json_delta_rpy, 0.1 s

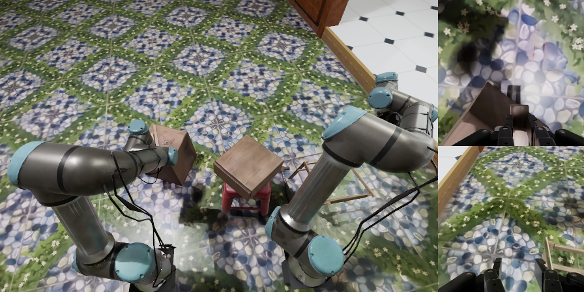R 444 -740 436, -54 -26 -80, -36 93 -7, 45. L 493 357 265, 0 0 -100, -28 96 0, 21. Camera -127 20 1312, 57 0 -82, -3 -100 -2

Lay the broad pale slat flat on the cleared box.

{"right": {"grip": 0.51}, "left": {"position": {"x": -0.7, "y": -3.0, "z": 7.9}, "rotation": {"roll": 0.0, "pitch": 0.2, "yaw": -0.2}, "grip": 0.00}}
